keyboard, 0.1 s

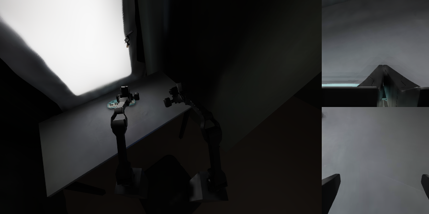R 65 732 648, -46 71 54, 82 12 56, 86. L -296 830 779, -12 61 79, 99 0 14, 0. Camera 863, -1 78 62, 100 1 0

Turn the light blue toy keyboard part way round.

L> d1 r1 s5 k1
